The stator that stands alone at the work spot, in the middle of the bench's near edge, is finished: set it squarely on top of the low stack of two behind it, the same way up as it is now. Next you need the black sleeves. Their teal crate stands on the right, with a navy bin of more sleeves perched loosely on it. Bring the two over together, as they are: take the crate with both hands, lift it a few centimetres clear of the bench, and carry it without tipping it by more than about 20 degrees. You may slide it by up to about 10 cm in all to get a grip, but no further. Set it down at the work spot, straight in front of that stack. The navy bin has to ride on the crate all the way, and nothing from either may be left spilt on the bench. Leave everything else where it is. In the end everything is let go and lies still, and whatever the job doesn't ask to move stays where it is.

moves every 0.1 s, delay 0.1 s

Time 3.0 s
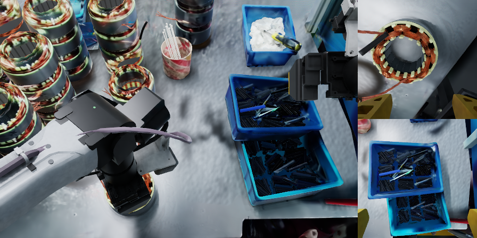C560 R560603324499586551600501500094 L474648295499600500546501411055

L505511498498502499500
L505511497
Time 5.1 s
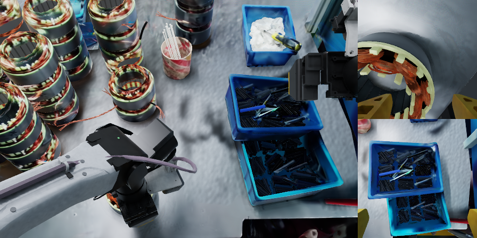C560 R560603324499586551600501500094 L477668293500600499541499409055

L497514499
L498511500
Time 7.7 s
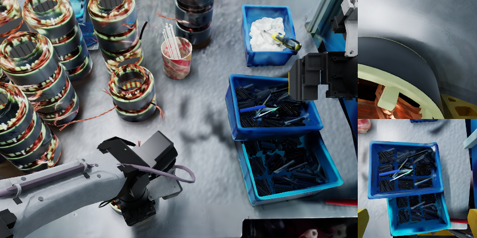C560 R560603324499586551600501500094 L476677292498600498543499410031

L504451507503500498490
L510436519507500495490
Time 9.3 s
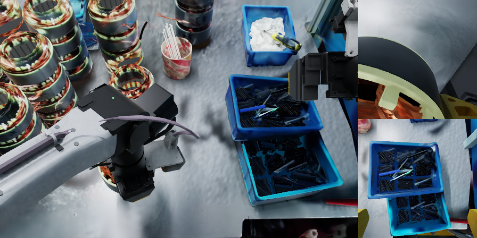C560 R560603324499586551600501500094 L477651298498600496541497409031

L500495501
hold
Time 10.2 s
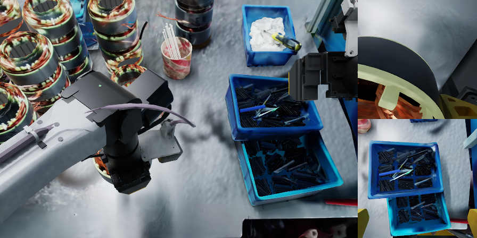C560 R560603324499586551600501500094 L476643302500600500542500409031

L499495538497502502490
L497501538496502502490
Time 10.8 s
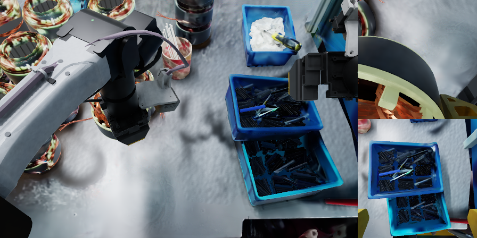C560 R560603324499586551600501500094 L475636322500600501543501410031

L500511540497502500490
L500514541498502500490
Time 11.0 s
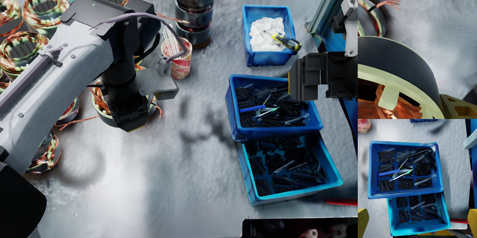C560 R560603324499586551600501500094 L474636329500600501543501410031

L500515539499502499490
L499515535
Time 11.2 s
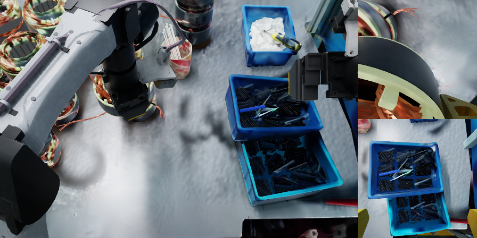C560 R560603324499586551600501500094 L474636336500600501543501410031

L499513526
L499512521499502499490
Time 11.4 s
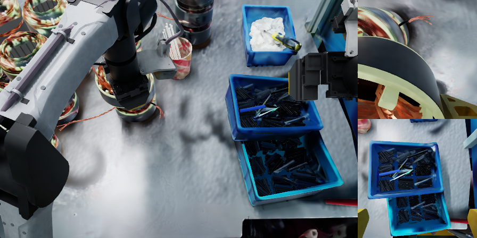C560 R560603324499586551600501500094 L474637341500600502543502410031

L501512518
L501512517
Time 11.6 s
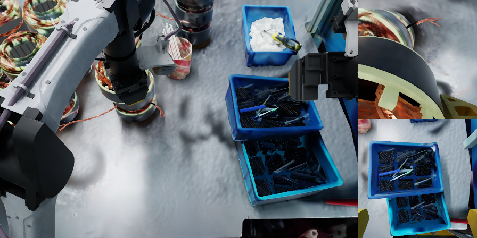C560 R560603324499586551600501500094 L473638344500600503542502409031

L501512516499501498490
L500512513
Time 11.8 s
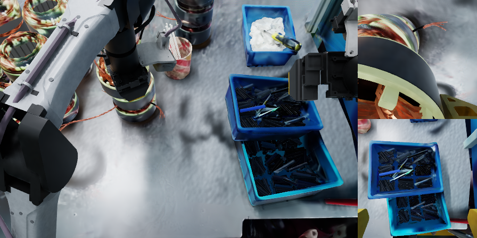C560 R560603324499586551600501500094 L473638347501600504542503409031

L500511512
L501510511499501498490
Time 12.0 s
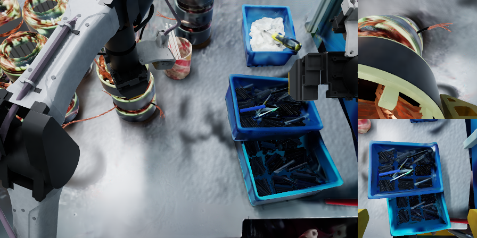C560 R560603324499586551600501500094 L473639349501600504542503409031

L502511511
L502511510
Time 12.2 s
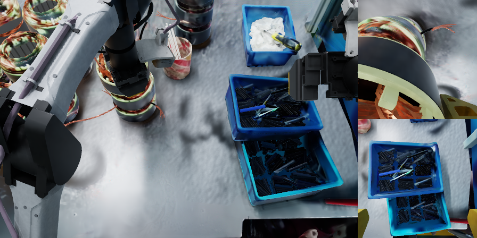C560 R560603324499586551600501500094 L473639350501600504542503409031

L502510509
L501510505
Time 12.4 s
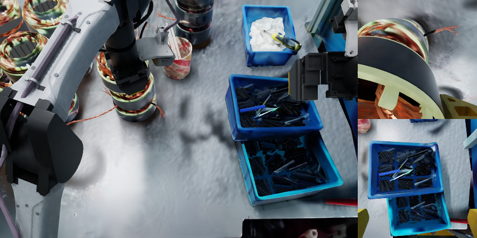C560 R560603324499586551600501500094 L473639351501600505542504409031

L501509503
L502509502
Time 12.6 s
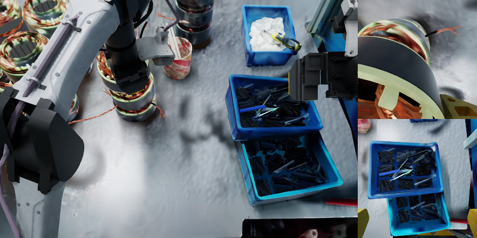C560 R560603324499586551600501500094 L473640352501600505542504409031

L502509502
L502509502
L502508502
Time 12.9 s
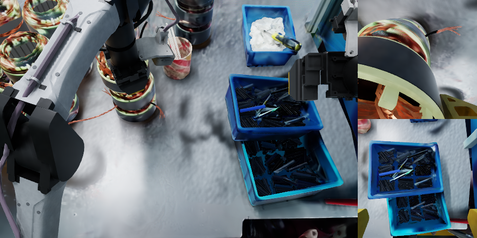C560 R560603324499586551600501500094 L472640352501600504541504409031

L502506502
L503503501
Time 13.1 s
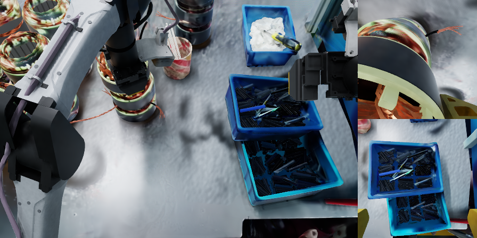C560 R560603324499586551600501500094 L472641352501600503541502409031

L503500501
L502498501
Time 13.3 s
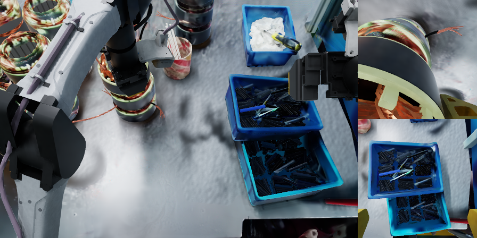C560 R560603324499586551600501500094 L472642352501600502541501409031

L501498500
L501498500
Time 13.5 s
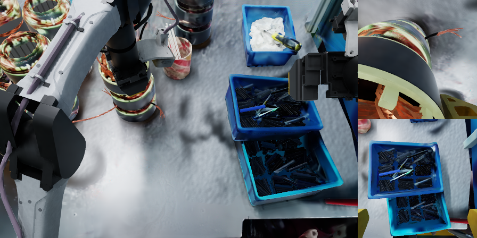C560 R560603324499586551600501500094 L473642352502600502541501409031

hold
hold
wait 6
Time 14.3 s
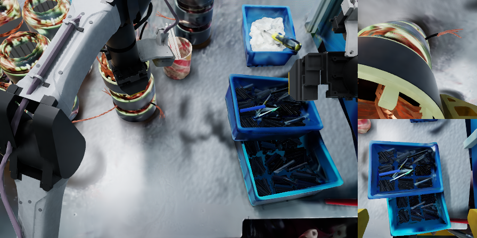C560 R560603324499586551600501500094 L473642352502600503541502409031

L502504502500499501490
L503508504499499501490
L503512505498499502490
L503517503496500502490
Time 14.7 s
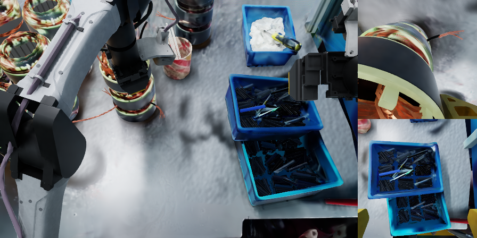C560 R560603324499586551600501500094 L473642353503600504541502409031

L501518500495499503490
L500514498496499503490
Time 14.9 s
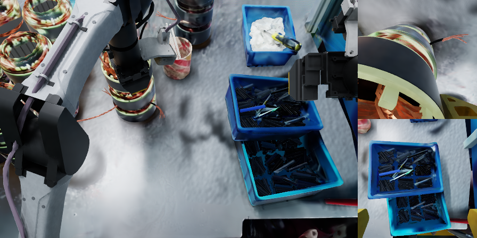C560 R560603324499586551600501500094 L474644354502600503541501409031

L500511498497499502490
L500510498497499502490
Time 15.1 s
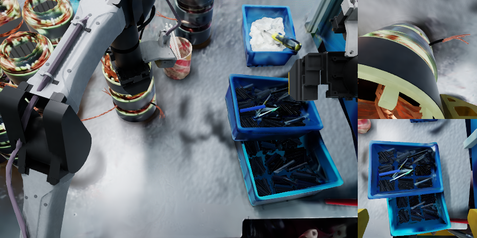C560 R560603324499586551600501500094 L474646354502600501541500409031

L500512498497499502490
L500513498497499503490
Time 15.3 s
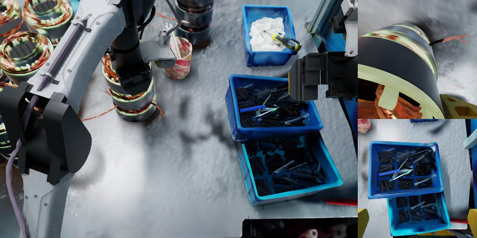C560 R560603324499586551600501500094 L474646354502600501541500409031

L500512498497499502490
L500511498497499502490
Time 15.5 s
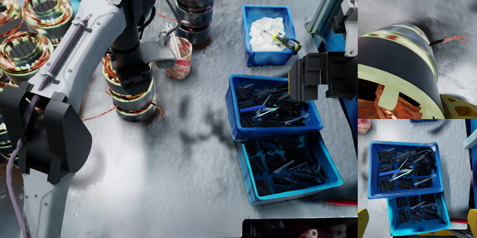C560 R560603324499586551600501500094 L474646354502600500541500409031

L500511498497499502490
L500510498497499502490
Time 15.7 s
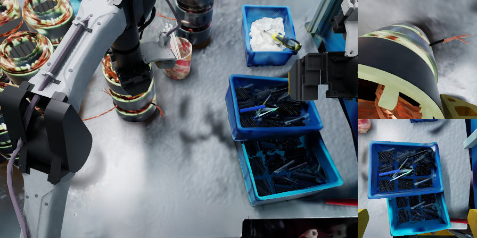C560 R560603324499586551600501500094 L474647354502600500541499409031

L500509498498499502490
L499507498
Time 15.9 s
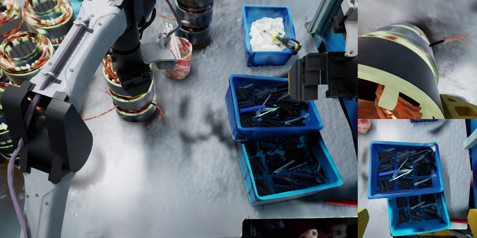C560 R560603324499586551600501500094 L474648355501600499542499409031

L499505498
L498505497
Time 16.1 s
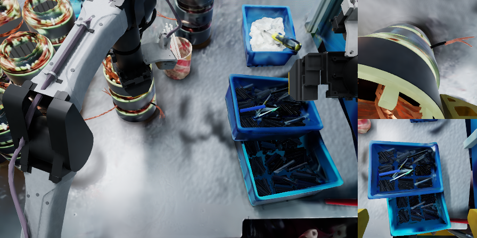C560 R560603324499586551600501500094 L474648355501600500542499409031

L498504496
L498502498
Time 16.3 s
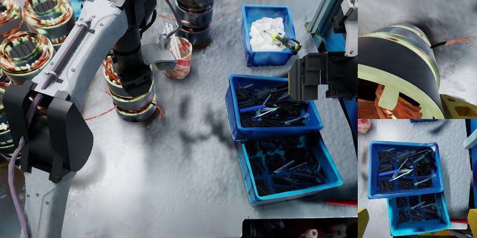C560 R560603324499586551600501500094 L474649355501600499543498410031

hold
hold
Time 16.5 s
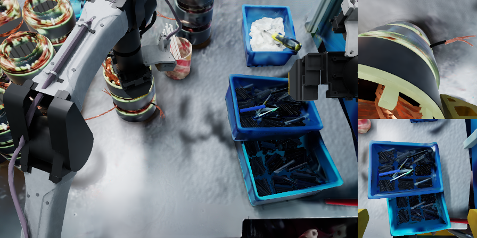C560 R560603324499586551600501500094 L473649354500600498543498410031

hold
hold
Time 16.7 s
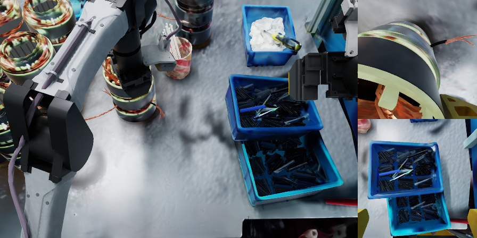C560 R560603324499586551600501500094 L473649354500600498543499410031

R500500500500500500460 L500500499500501500519
R500500500500500500460 L500500499499501500519
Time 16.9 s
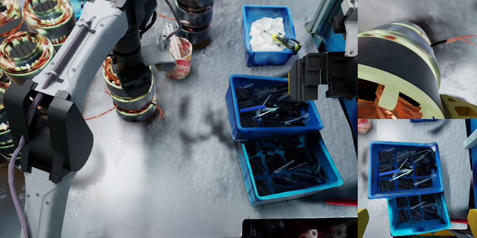C560 R560603324499586551600501500084 L473649355500600499543499410031

R500500500500500500476 L500500499499501500516
R500500500500500500494 L503506497497501499500
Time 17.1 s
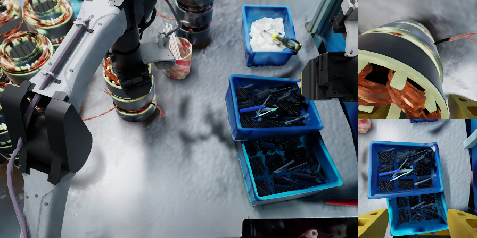C560 R560603324499586551600501500053 L473647356499600502543503410048

L503512495495500499500
L502512494494500499500
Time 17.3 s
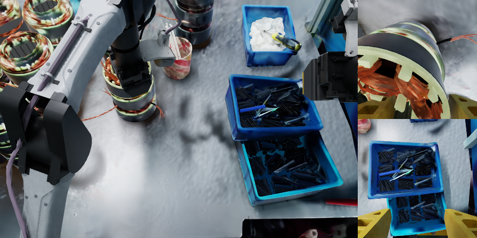C560 R560603324499586551600501500049 L473646356499600503543503410048

L502512494495500500500
L502512496495500500500
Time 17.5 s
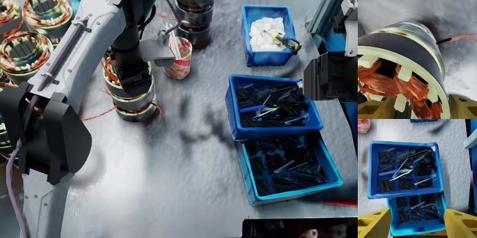C560 R560603324499586551600501500049 L473646356499600503543503410048

R503504499 L502501497500500498500
R505508498 L503489499505500496500
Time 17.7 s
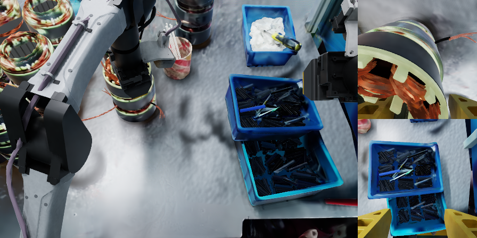C560 R560603324499586550600501500049 L472647355499600502543502410048

R508513496500499500500 L503472497508499495500
R510514494500498500500 L504450496511498494500
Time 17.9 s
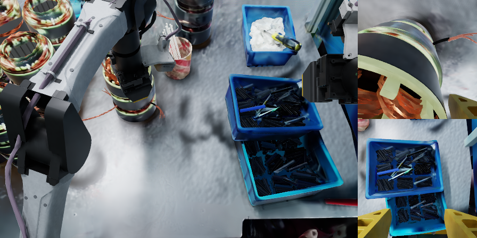C560 R561606324499587549600501500049 L472648354499600501543501409048

R509513492501497500500 L505441496512498494500
R507512493502496501500 L513453486509493493500
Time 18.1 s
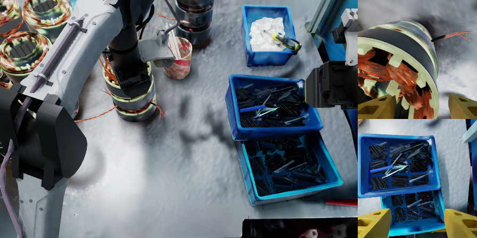C560 R563609323500588547600501499049 L473642354501600505543504410048

R507512493502495501500 L519468476507489493500
R506513494502495501500 L522478464503485493500
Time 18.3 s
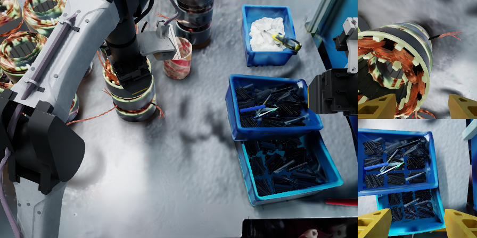C560 R565612322499588547600501500049 L474636351503600509545507411048

R502507496502496501500 L515485475502488495500
R502507496502496501500 L515490476503484495500
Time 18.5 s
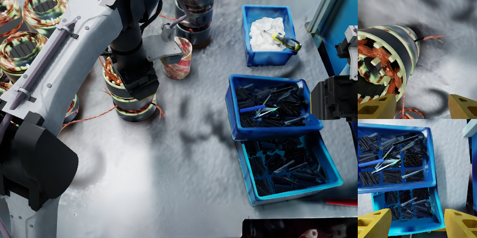C560 R567615321499589546600501501049 L479633345504599510549507413048

R504509496502496501500 L517495474504481494500
R504509495502496501500 L516494473504482495500
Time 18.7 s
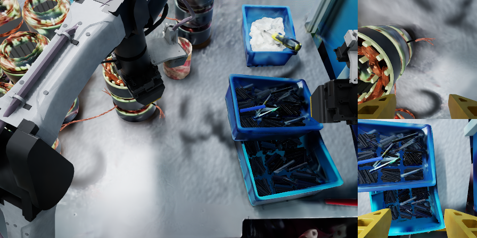C560 R567617321498589546600501502049 L481633342505599511554506416048

R504510496502495502500 L518491473507480493500
R504510496502495502500 L519493475510477492500
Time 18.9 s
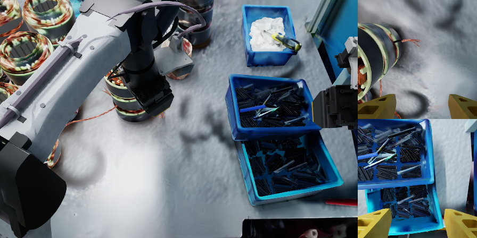C560 R569619320497589545600502503049 L485634337507599513560506420048

R504512496502495501500 L521495473511474492500
R504512496502495501500 L522496474512473492500
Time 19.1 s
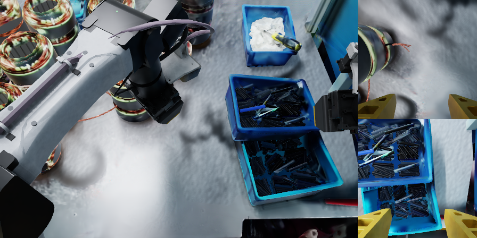C560 R570622319496590544600502504049 L490634332511598519567507426048

R504512496502496501500 L521497478512471492500
R504511497502496501500 L520498481512470492500
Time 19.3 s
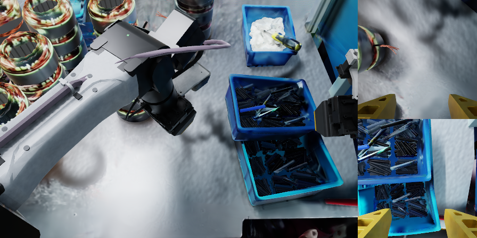C560 R572625319495590543600503505049 L496634327513596525574508433048

R503511497502495501500 L520498484513470492500
R503512497502495501500 L520498485514470492500
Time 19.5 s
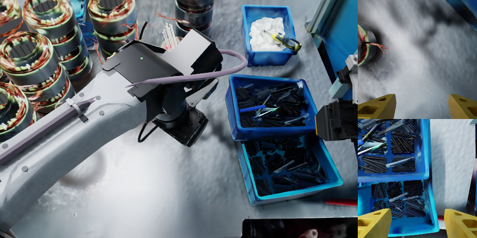C560 R573628318495590542600503506049 L501635322513594532581508442048

R503513497502496501500 L520498487514469492500
R503513498502496501500 L521497489515469491500
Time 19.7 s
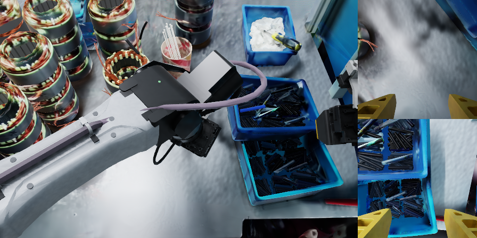C560 R574630317494591542600503508049 L507636318513592538587508452048

R504514498502496502500 L523498491516469490500
R504515499502496502500 L524503492516469490500
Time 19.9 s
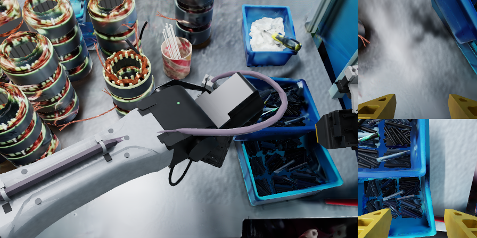C560 R575633317494591541600503509049 L512636314512589545593506463048

R503517499501496502500 L526510494515469492500
R503518499501496502500 L528516496515470492500
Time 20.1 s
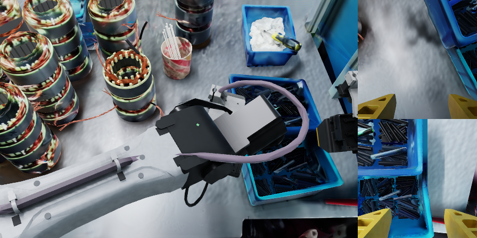C560 R576636317493591541599503510049 L517637311510585552597504474048

R502514500501497502500 L521508502513476493500
R502514500501497502500 L522502505514478491500
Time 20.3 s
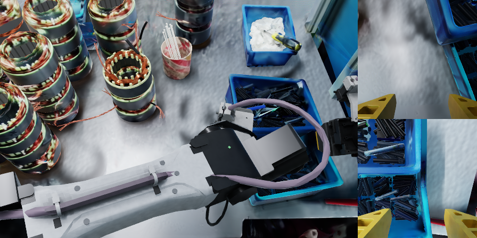C560 R577639316493591541599503511049 L522642308504583556599505485048

R501514501501497502500 L524500506514480490500
R501515501501498502500 L525505504513482492500
